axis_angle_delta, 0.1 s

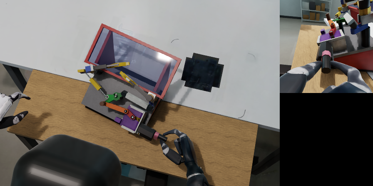R 379 -92 104, 19 95 -26, 98 -16 13, 14, tips 1 93 167, 1 131 180, -12 97 120, -32 101 120, -51 103 119. L 310 324 214, 53 -50 -69, 82 8 57, 37, tips -13 106 157, -14 164 162, 5 116 106, 20 117 104, 41 119 105. Camera -16 -147 1315, 39 13 -91, 31 -95 0

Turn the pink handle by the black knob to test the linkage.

right position: -1.0 0.2 -0.1; rotation: 0.43 0.48 -0.76 0.7; gripper: 0.0; thumb: 0.0 0.0 0.0
left position: 0.1 -0.1 0.2; rotation: -0.22 -0.97 -0.11 0.5; gripper: 4.0; thumb: 0.0 0.0 0.0; index: 0.0 -0.1 0.0; middle: 0.0 0.0 0.0
